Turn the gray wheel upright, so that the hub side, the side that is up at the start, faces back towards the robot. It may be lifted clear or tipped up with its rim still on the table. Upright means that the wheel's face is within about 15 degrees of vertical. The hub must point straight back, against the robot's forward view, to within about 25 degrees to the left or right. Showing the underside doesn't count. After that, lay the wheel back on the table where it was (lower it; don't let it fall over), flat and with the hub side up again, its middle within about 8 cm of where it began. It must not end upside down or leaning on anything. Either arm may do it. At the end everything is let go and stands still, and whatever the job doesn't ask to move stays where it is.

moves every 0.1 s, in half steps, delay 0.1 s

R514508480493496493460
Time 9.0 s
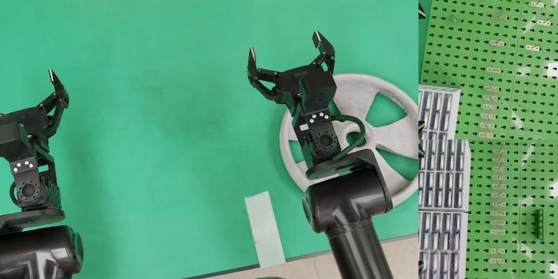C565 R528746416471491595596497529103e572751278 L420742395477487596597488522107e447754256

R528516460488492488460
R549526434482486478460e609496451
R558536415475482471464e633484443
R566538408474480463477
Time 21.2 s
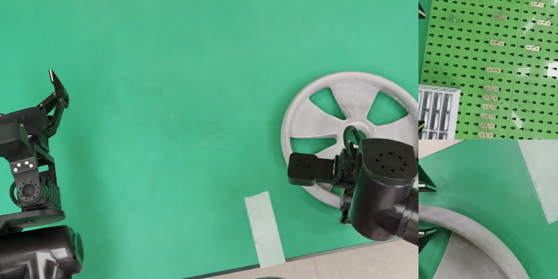C565 R564806356500600500515500599043e610720298 L420742395477487596597488522107e447754256

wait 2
R500474500
R500450500
R501414506
R501392504
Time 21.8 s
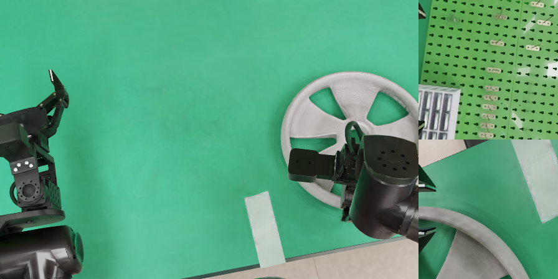C565 R564794355500600499516501599043e613715299 L420742395477487596597488522107e447754256

R501394508
R502410509
R503450507
R503482507
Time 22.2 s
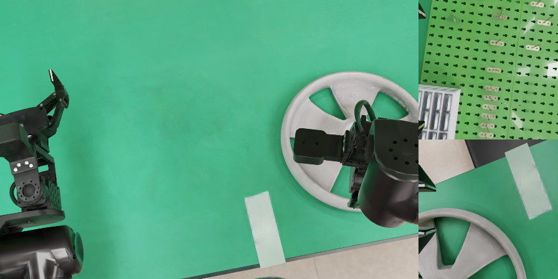C565 R564779356500600501516499599043e615709301 L420742395477487596597488522107e447754256

hold
hold
hold
hold
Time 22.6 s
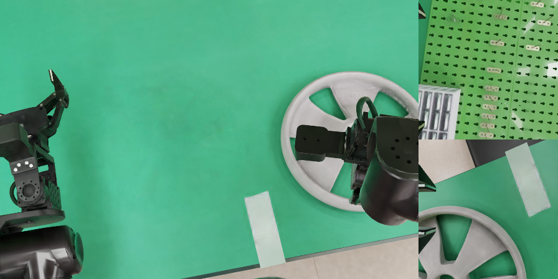C565 R564779356500600500516500599043e616709301 L420742395477487596597488522107e447754256

hold
hold
hold
hold
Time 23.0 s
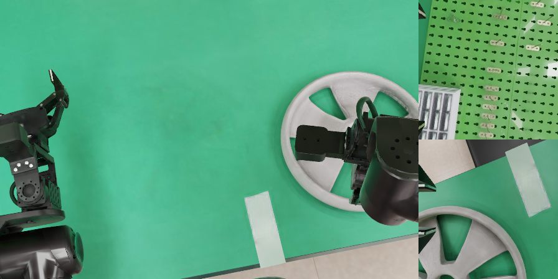C565 R564779356500600500516500599043e616709301 L420742395477487596597488522107e447754256

hold
hold
hold
hold
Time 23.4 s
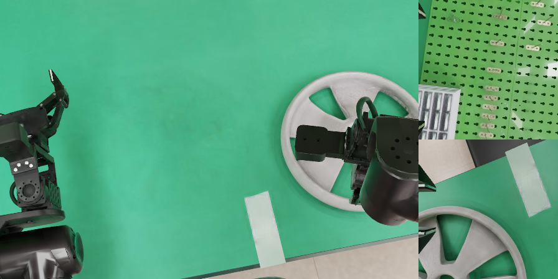C565 R564779356500600500516500599043e616709301 L420742395477487596597488522107e447754256

done
